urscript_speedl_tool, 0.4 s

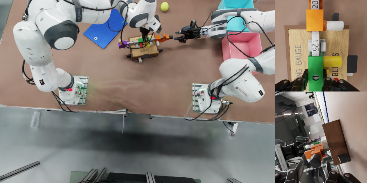R 300 929 640, -99 -2 -16, 4 95 -30, 45. L 50 903 592, -1 100 0, 19 0 -98, 28. Camera 1035, 0 98 22, 100 0 0

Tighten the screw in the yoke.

speedl(in_tool([-0.001, -0.001, 0.003, 0.00, 0.00, 0.00]), a=5) # right
rq_move(122) # right
speedl(in_tool([0.000, 0.000, 0.000, 0.00, 0.00, 0.00]), a=5) # left
rq_move(255) # left
